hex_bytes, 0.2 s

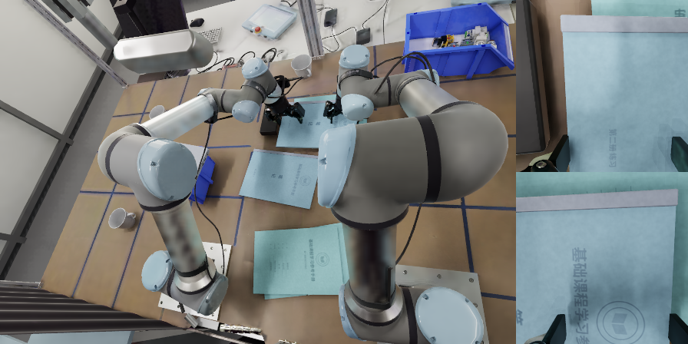R 26 866 599, -14 99 3, 96 15 -23, 88. L -172 867 646, 15 99 -3, 96 -15 -23, 88. Camera 927, -30 84 44, 94 34 0

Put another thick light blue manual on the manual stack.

88983D7FD8007FD7E60008718388127FD8087D600D
